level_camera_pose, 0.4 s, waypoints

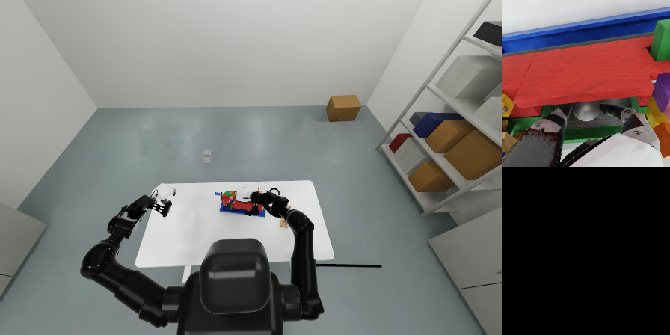R -25 1036 593, 9 94 33, -96 -1 28, 30, tips -1 123 194, 0 173 211, -15 121 160, -37 126 155, -59 132 151. L -435 956 549, 8 98 19, 38 -20 90, 30, tips 6 104 200, 7 168 213, 18 115 159, 40 119 155, 62 123 151. Camera 1141, 1 77 63, 100 -2 0
R494759398509594533404499528030t500500500i500500500m500500500r500500500l500500500 L391739387508598519538480590030t500500500i500500500m500500500r500500500l500500500

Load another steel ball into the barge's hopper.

R493759398509594533404499528051t500495501i501506499 L391739387508598519538480590034
